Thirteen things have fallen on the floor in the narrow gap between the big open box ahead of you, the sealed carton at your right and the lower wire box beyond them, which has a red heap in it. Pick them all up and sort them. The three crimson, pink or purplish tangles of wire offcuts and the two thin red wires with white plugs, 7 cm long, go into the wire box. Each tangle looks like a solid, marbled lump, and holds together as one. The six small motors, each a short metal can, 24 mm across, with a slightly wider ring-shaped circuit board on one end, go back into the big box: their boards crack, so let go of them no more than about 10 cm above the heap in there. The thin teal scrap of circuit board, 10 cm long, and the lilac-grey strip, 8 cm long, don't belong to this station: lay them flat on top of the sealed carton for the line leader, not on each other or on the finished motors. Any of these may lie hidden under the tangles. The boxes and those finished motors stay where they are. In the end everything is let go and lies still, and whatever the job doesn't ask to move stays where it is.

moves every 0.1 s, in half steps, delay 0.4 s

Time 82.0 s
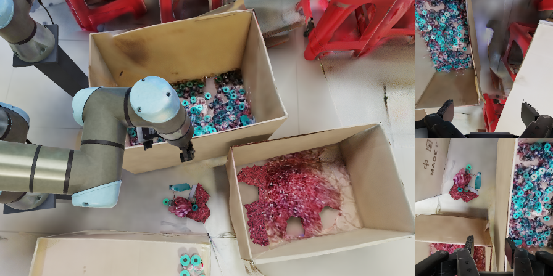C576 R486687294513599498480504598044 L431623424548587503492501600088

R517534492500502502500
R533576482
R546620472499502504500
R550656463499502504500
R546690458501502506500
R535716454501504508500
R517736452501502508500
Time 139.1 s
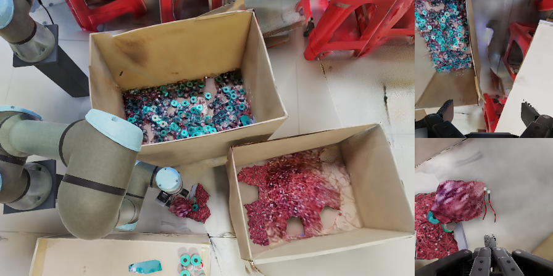C576 R466797271497600497415499553001 L431623424548587503492501600088

R563404513500488500500
R565404513500488500500
R569404514500490500500
R569404514500488498500
R571404514500488498500
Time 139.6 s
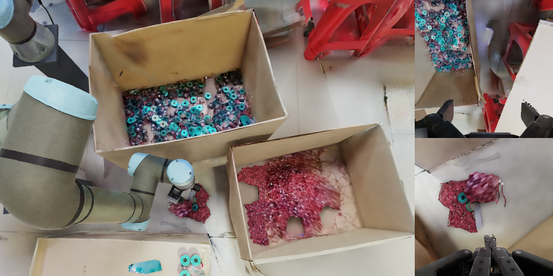C576 R479775274498600497411499545001 L431623424548587503492501600088

R571404514500488498500
R575402513500490500500
R577400513500488500500
R579400513500488500500
R579402515498488498500
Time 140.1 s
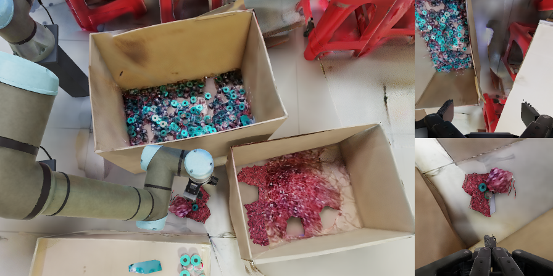C576 R494754277499600498407500537001 L431623424548587503492501600088

R579404513498492498500
R579406511500492500500
R552440505
R522474503
hold
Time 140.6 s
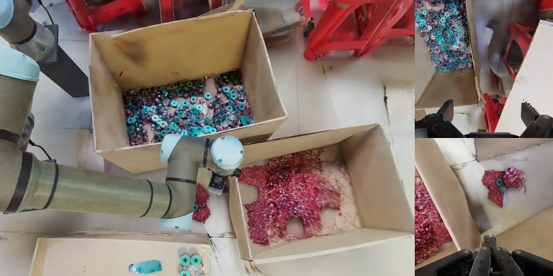C576 R511732280499600497404500529001 L431623424548587503492501600088

hold
hold
hold
R500494500500500498515
R500490500500500498515
